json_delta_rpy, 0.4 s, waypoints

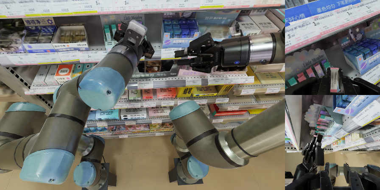R 246 -141 1319, 29 89 -35, -3 -36 -93, 32. L 347 -22 1335, 92 -30 -24, -37 -86 -35, 16. Camera -92 -3 1625, 56 -3 -83, -6 -100 -1

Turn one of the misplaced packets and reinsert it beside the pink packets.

{"right": {"position": {"x": 13.8, "y": 80.5, "z": -0.3}, "rotation": {"roll": 0.0, "pitch": 0.0, "yaw": -0.1}}, "left": {"position": {"x": -27.6, "y": 11.0, "z": -9.9}, "rotation": {"roll": 16.0, "pitch": -10.3, "yaw": -26.3}, "grip": 0.00}}
